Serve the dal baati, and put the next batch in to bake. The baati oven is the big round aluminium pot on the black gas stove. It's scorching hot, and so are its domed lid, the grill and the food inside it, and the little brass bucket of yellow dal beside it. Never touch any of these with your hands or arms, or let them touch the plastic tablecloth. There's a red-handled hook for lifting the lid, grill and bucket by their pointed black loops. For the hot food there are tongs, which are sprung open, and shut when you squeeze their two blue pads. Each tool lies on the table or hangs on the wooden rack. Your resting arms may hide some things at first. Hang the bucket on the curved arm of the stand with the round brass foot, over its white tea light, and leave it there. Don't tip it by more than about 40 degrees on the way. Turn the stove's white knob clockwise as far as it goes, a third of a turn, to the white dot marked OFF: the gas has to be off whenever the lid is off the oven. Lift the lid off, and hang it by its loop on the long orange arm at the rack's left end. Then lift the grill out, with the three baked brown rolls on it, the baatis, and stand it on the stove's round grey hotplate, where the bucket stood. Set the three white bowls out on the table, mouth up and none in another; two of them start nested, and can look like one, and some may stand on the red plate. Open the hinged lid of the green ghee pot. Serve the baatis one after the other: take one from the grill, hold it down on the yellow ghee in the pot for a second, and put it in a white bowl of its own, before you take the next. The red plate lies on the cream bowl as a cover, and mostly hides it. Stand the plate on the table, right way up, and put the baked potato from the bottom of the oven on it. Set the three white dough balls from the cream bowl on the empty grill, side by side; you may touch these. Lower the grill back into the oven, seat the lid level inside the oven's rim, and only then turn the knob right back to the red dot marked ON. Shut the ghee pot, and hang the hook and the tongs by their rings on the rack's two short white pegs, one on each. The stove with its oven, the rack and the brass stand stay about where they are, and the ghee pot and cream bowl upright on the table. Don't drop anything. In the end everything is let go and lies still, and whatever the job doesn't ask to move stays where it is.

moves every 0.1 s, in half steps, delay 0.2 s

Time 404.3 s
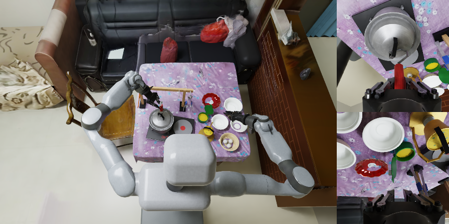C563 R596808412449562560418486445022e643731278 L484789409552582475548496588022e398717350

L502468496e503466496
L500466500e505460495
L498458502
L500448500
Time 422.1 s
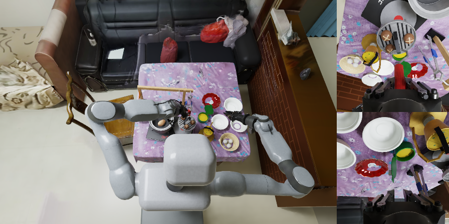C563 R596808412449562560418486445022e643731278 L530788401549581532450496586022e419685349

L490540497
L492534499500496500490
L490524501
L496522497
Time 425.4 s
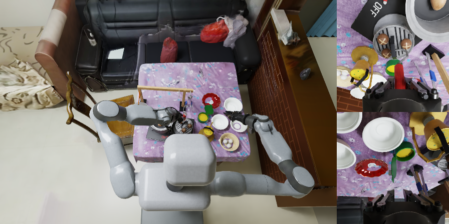C563 R596808412449562560417486445022e643731278 L523808405547582533446497584022e415698354

L430446523500504500490e432480456
L419424512502504500490
L411420501502508500490
L399428500500508500490
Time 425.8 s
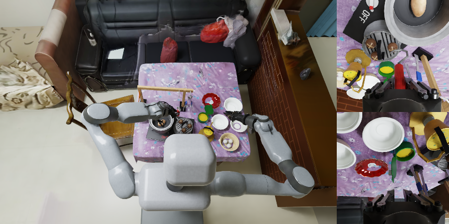C563 R596808412449562560417486445022e643731278 L510800409548582532449497586022e405695347

L394436503500506500490
L392442503502506500490
L391444501502506500490
L389446501500506500490
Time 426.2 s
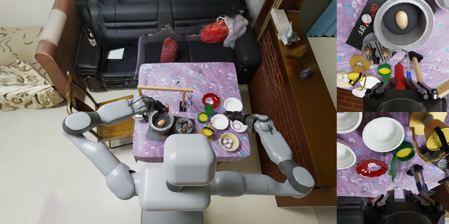C563 R596808412449562560417486445022e643731278 L489786409550582529455496589022e390690331

L388444508500506500490
L392446509500504500490e456514433
L399448510502504498490e461516442
L424460507
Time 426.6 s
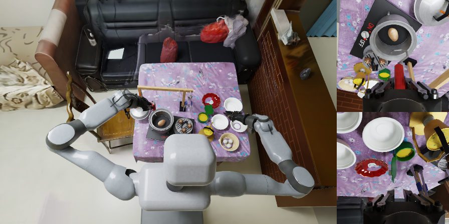C563 R596808412449562560417486445022e643731278 L467776408551582525461497592022e380690317

L444470507502500500490
L474484503
L491492505
hold
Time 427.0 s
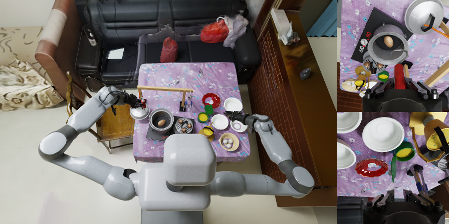C563 R596808412449562560417486445022e643731278 L455770409552582525462496592022e375692310

hold
R483504506500506498540
R465510514500512496540
R426516519500516496539
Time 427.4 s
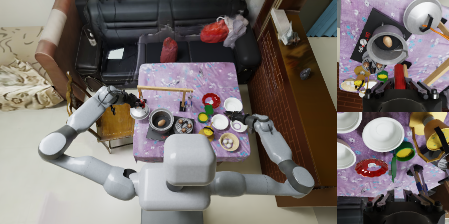C563 R596808413452562562416487448033e643731280 L455770409552582525462496592022e375692309

R404522526497520494520
R378526527495522495509
R371528532497524492500
R360532529495522493500
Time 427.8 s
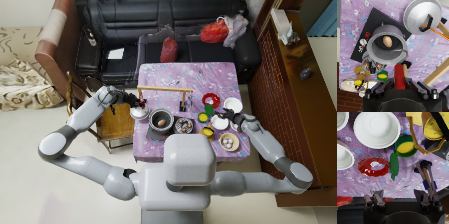C563 R583811420467564569407490465071e641731289 L455770409552582525462496592022e375692309

R358532529493522493500
R357530531493522493500
R355528534495522495500
R361528533495520495500
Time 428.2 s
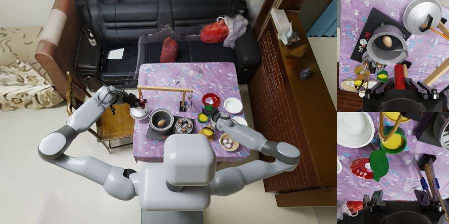C563 R558817429490568572401496491072e631731320 L455770409552582525462496592022e375692309

R371528532493518495500
R396518527496512497500
R420512518498508498500
R459508509
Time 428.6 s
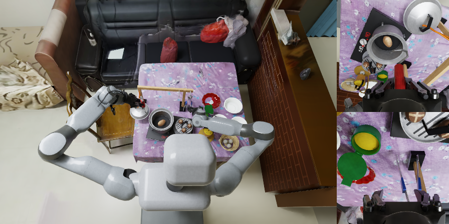C563 R538822434503571570400499505072e616734342 L455770409552582525462496592022e375692309

R480504502
hold
hold
hold
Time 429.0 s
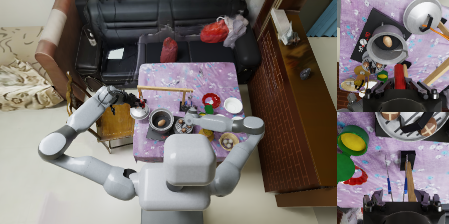C563 R535823435503571570400499506072e610736348 L455770409552582525462496592022e375692309

R499512512
R501524524500498500500
R502534532
R506538535500496498500
R504534530
R505528524
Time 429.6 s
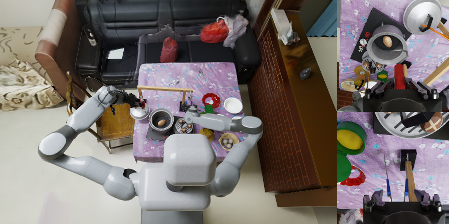C563 R535828441502571570400499504072e608738349 L455770409552582525462496592022e375692309

R499516512500500500474
R498506502500500500474
R498502500500500500482
R498502500500500500495
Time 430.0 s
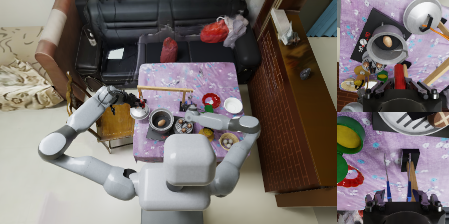C563 R536831444502571570400499504051e606739350 L455770409552582525462496592022e375692309

hold
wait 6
R500490498
R500480498
R501478492
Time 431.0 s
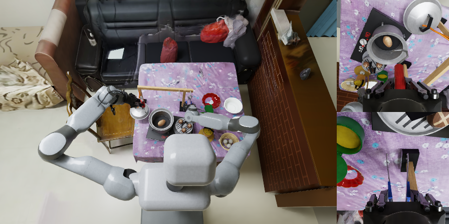C563 R535831444502571570400499504047e607739350 L455770409552582525462496592022e375692309

R504480485
R503482477
R503482475
R501482474
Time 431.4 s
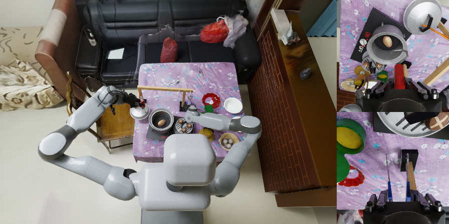C563 R535828441502571570400499504047e608738349 L455770409552582525462496592022e375692309

R501484476
R500486480
R503490490
R503492492
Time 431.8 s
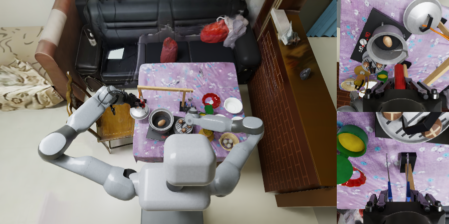C563 R535826436502571570400499504047e610736348 L455770409552582525462496592022e375692309

R503494490
R500494486
R502492486
R503492488
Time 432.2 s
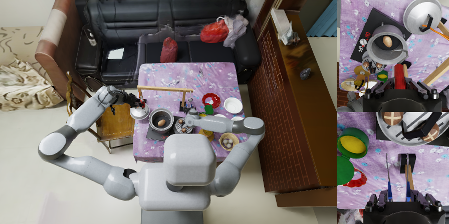C563 R535825433502571570400499504047e611736347 L455770409552582525462496592022e375692309

R503492494
R502494500
R502496504
R502496504
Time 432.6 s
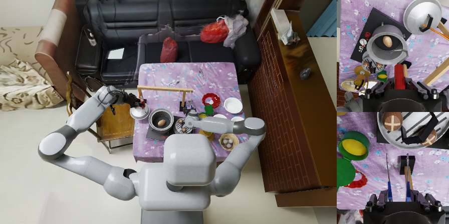C563 R535824431502571570400499504047e611736347 L455770409552582525462496592022e375692309

R502496502
R502496502
R502496502
R502496502
R502496502
R502498502
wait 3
R495482491
R489466479
R477440460500496500500
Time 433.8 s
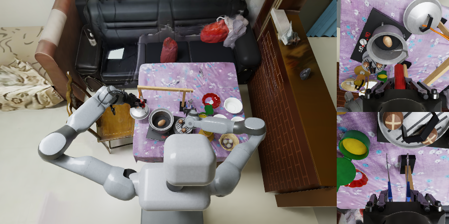C563 R535823431503571570400500504047e612735346 L455770409552582525462496592022e375692309

R471422447
R466412434502494502500
R462410422502494502500
R464426406500494502500e498444498
